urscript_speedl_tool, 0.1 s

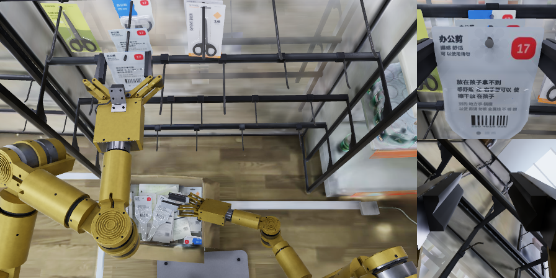R -161 1309 251, -94 20 27, -33 -71 -63, 44. L -183 666 438, -5 18 98, 100 1 5, 83. Camera 1909, -1 94 35, 100 1 0

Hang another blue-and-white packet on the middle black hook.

speedl(in_tool([0.000, 0.000, 0.000, 0.00, 0.00, 0.00]), a=5) # right
rq_move(128) # right
speedl(in_tool([0.005, -0.006, 0.000, 0.02, -0.04, 0.01]), a=5) # left
rq_move(59) # left
